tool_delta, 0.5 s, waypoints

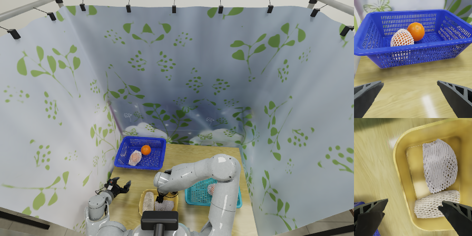R -109 1034 331, -14 98 12, -29 7 -95, 78. L -368 1051 409, 23 58 78, 96 -1 -28, 79. Camera 1170, -1 74 68, 100 1 0

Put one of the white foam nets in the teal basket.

R554548501492510459501
